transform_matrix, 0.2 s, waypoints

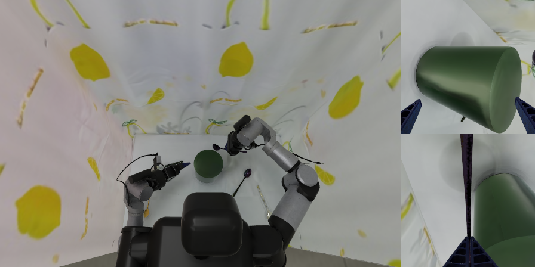R 449 -139 225, 8 20 -98, -99 8 -7, 4. L 349 87 208, 52 -62 -59, 22 -57 79, 103. Camera 54 6 1299, 41 -1 -91, -1 -100 1
right matrix: -0.060 -0.995 0.084 0.449 -0.976 0.076 0.202 -0.139 -0.208 -0.070 -0.976 0.225; gripper: 0.004
left matrix: 0.827 0.221 0.517 0.349 0.541 -0.566 -0.622 0.087 0.155 0.794 -0.588 0.208; gripper: 0.103

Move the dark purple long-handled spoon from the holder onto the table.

right matrix: -0.125 -0.987 0.100 0.455 -0.964 0.145 0.222 -0.162 -0.234 -0.068 -0.970 0.209; gripper: 0.000
left matrix: 0.811 0.303 0.501 0.343 0.583 -0.491 -0.647 0.082 0.050 0.817 -0.575 0.200
